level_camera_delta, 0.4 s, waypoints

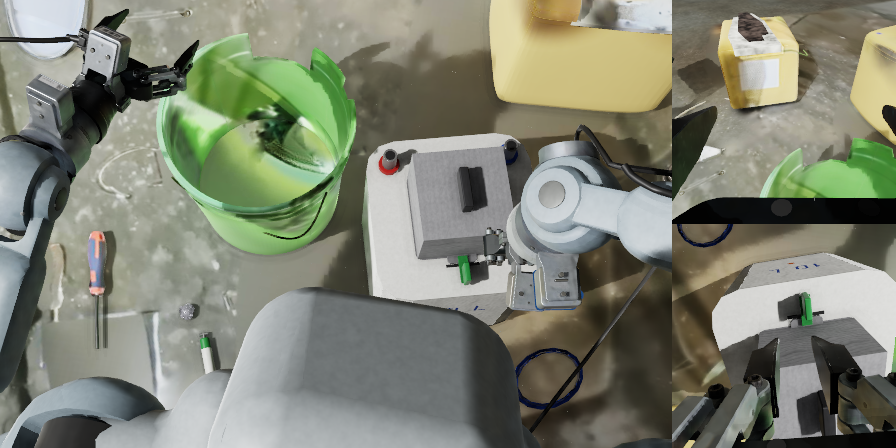R 217 1058 310, -5 99 11, -100 -5 -2, 23. L -219 931 583, 41 30 86, 90 0 -44, 101. Camera 1450, 0 95 32, 100 0 0

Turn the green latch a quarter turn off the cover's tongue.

R473610514500492495499
